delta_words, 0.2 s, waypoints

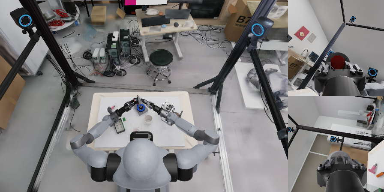R -22 1202 728, -85 -18 50, -5 97 25, 28. L -71 1202 719, 81 -42 41, 16 -51 -84, 46. Camera 1459, 0 84 54, 100 0 0

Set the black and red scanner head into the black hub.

R right 12 down 3 near 7 open 1 L left 14 up 3 away 9 tipaway 0 close 46
